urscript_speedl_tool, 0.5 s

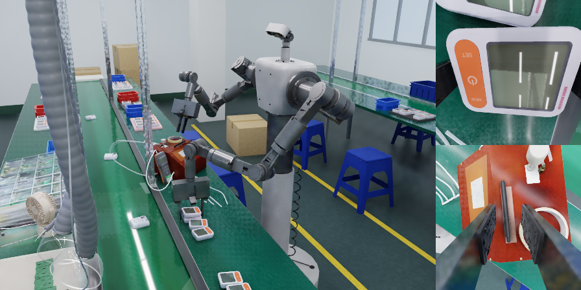R -215 708 2187, -24 91 -34, -82 0 57, 26. L -121 924 1604, 0 100 0, -95 0 -30, 94. Camera 949, 0 34 94, 100 0 0

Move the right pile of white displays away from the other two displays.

speedl(in_tool([0.000, 0.000, 0.000, 0.00, 0.00, 0.00]), a=5) # right
rq_move(186) # right
speedl(in_tool([0.000, -0.001, 0.000, 0.00, 0.00, 0.00]), a=5) # left
rq_move(144) # left
